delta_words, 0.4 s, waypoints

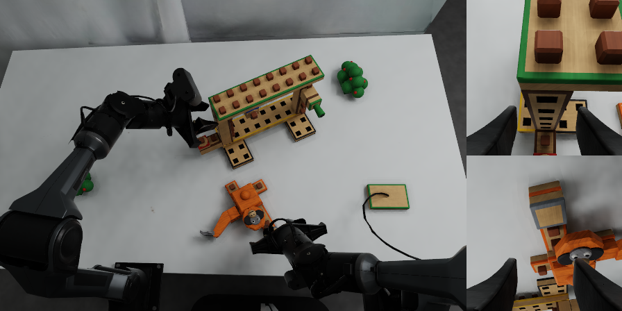R 47 778 129, -22 86 46, -96 -10 -26, 45. L -112 675 370, 65 70 28, 40 0 -92, 46. Camera 869, -7 93 37, 100 8 0

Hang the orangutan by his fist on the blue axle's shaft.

R left 5 down 34 near 12 tipaway 2 ccw 13 tipright 6 open 1 L right 0 tipaway 0 close 1
